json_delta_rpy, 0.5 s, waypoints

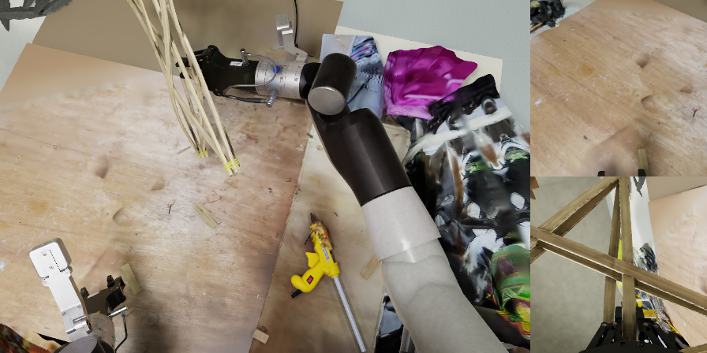R 673 -24 242, 53 82 -24, -33 -7 -94, 16. L 381 224 99, 61 10 -79, 17 -99 0, 40. Camera 169 -12 987, 35 -10 -93, -28 -96 0

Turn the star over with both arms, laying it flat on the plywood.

{"right": {"position": {"x": 7.2, "y": -24.8, "z": -23.9}, "rotation": {"roll": -30.1, "pitch": -10.3, "yaw": 10.9}, "grip": 0.00}, "left": {"position": {"x": 0.1, "y": 0.0, "z": 0.1}}}
